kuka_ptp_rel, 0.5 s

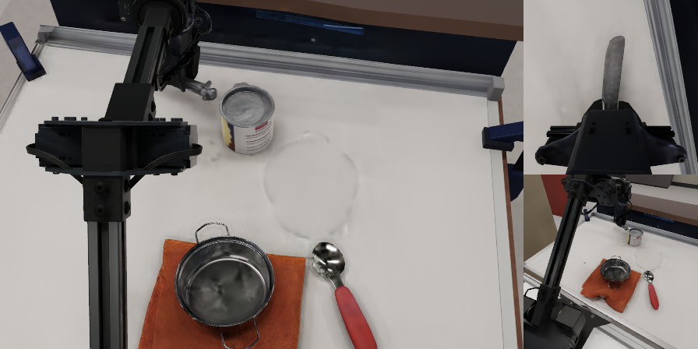R joints 8 50 -41 5 77 -68, 476 70 54, 7 6 -100, 95 -31 5, 17. Camera -21 -105 596, 56 9 -83, 15 -99 0

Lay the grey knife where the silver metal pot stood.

PTP_REL {A1 -4.10, A2 -7.51, A3 9.05, A4 0.41, A5 -0.23, A6 -4.40}
GRIP(0.0)
